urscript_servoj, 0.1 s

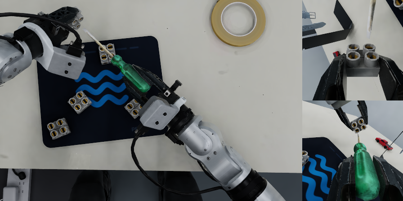R joints -12 -30 34 -21 -1 2 4, 277 11 100, 70 72 -5, 66 -62 42, 23. L joints -96 73 -108 2 -4 -8 -6, 380 124 103, 60 -49 -63, -48 41 -77, 36. Camera 143 4 728, 14 -4 -99, -1 -100 4
servoj([-0.2046, -0.5271, 0.6018, -0.3591, -0.0153, 0.0356, 0.0644]) # right
rq_move(182) # right
servoj([-1.6738, 1.2803, -1.8775, 0.0436, -0.0761, -0.1443, -0.1084]) # left
rq_move(140) # left

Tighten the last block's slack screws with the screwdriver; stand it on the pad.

servoj([-0.2728, -0.6170, 0.7150, -0.3646, -0.4427, 0.0403, -0.0264]) # right
rq_move(255) # right
rq_move(255) # left
